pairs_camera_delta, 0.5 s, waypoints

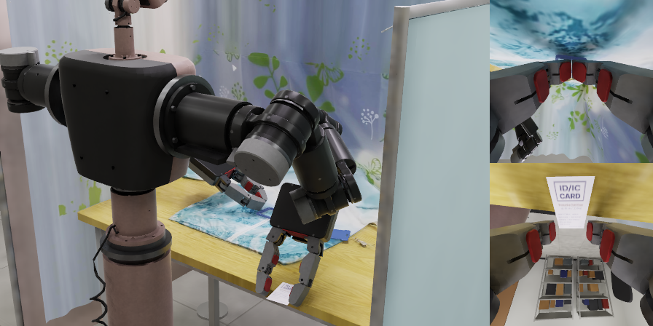R 76 304 1389, -32 91 -24, 85 17 -51, 69. L 59 129 1847, 76 61 -22, 47 -28 84, 3. Camera 752, 0 -95 -33

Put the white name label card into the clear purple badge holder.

R: position x=+0 y=+0 z=+0 rotation rx=+0.0 ry=+0.1 rz=+0.0 grip=+1 | L: position x=+0 y=+0 z=+0 rotation rx=+0.0 ry=+0.1 rz=+0.0 grip=-1
